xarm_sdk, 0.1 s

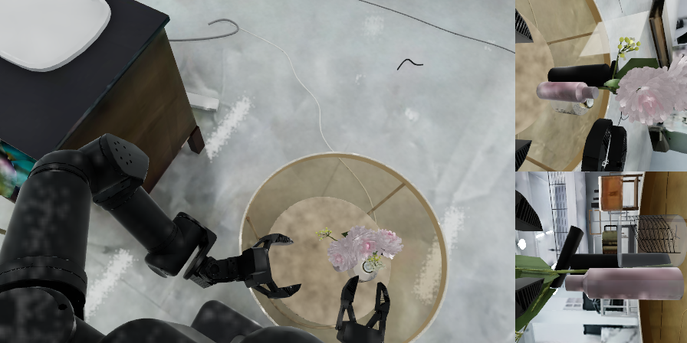R 311 -134 166, 98 20 -4, -20 98 0, 50. L 277 22 140, 55 -72 -42, -80 -60 0, 94. Camera 142 65 989, 33 18 -93, 48 -87 0
right.set_servo_cartesian([311.5, -134.4, 165.9, 179.8, 87.9, -168.4])
right.set_gripper_position(448)
left.set_servo_cartesian([277.2, 21.9, 140.0, 179.9, -65.2, -52.8])
left.set_gripper_position(850)

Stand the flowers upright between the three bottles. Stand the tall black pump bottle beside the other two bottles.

right.set_servo_cartesian([296.8, -144.4, 166.7, 176.3, 87.7, -172.0])
right.set_gripper_position(450)
left.set_servo_cartesian([277.1, 21.8, 139.8, 179.9, -65.2, -52.8])
